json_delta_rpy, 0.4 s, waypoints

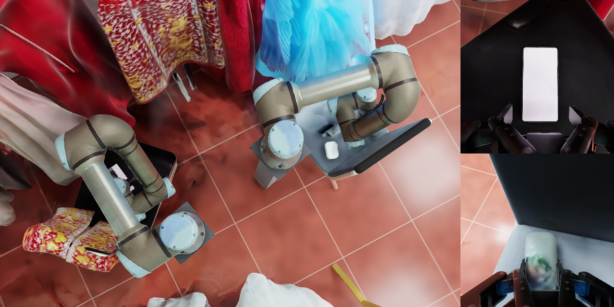R -144 -669 440, -34 -3 -94, -9 100 0, 45. L 344 317 458, 14 -1 -99, -6 -100 0, 88. Camera -143 136 2888, 12 -11 -99, -66 -76 0

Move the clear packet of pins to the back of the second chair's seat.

{"right": {"position": {"x": 0.0, "y": 0.0, "z": -4.0}, "rotation": {"roll": -0.1, "pitch": 0.1, "yaw": -0.1}, "grip": 0.83}, "left": {"position": {"x": 0.4, "y": 0.1, "z": 0.4}}}
